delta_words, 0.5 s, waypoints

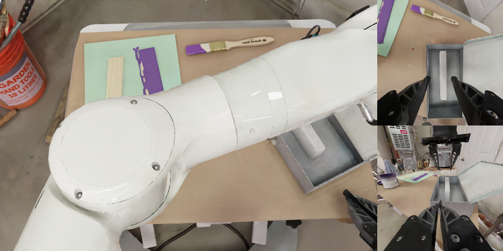R 280 632 128, -51 34 79, 84 -1 54, 0. L 211 588 287, -2 97 23, 90 -9 42, 50. Camera 719, 0 92 39, 100 0 0

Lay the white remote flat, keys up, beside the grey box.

R left 1 down 4 near 2 tipaway 0 L right 9 down 2 near 1 tipaway 0 close 1
